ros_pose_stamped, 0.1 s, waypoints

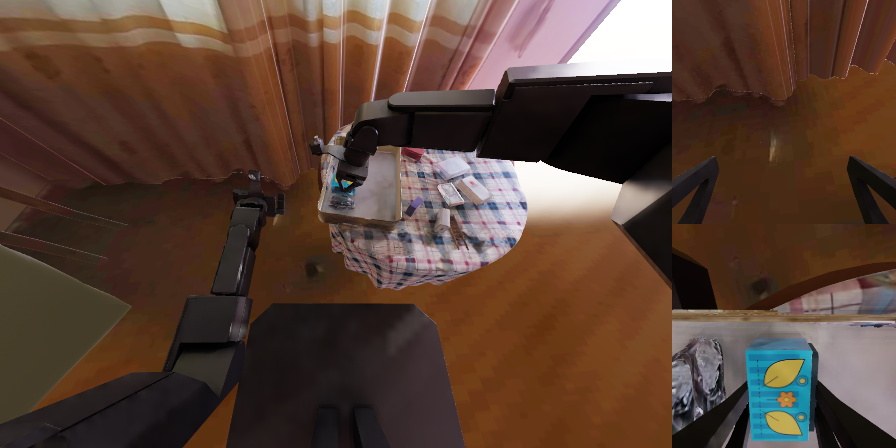R 568 1 34, 4 21 -98, 99 -15 0, 42. L 616 265 -82, 86 8 -51, 1 -99 -14, 99. Base. Camera 219 28 418, 50 0 -87, 0 -100 0
right_pose: {position: {x: 0.5677, y: 0.0013, z: 0.0338}, orientation: {x: -0.755, y: -0.647, z: -0.084, w: 0.070}}
right_gripper: {position: 0.0417}
left_pose: {position: {x: 0.6163, y: 0.2652, z: -0.0818}, orientation: {x: -0.868, y: 0.028, z: -0.492, w: 0.064}}
left_gripper: {position: 0.0993}
base: {forward: 0.0000, left: 0.0000, turn_left: 0.000}

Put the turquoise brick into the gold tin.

right_pose: {position: {x: 0.5673, y: 0.0005, z: 0.0302}, orientation: {x: -0.755, y: -0.647, z: -0.083, w: 0.069}}
right_gripper: {position: 0.0309}
left_pose: {position: {x: 0.6161, y: 0.2653, z: -0.0821}, orientation: {x: -0.868, y: 0.028, z: -0.491, w: 0.064}}
base: {forward: 0.0000, left: 0.0000, turn_left: -0.001}
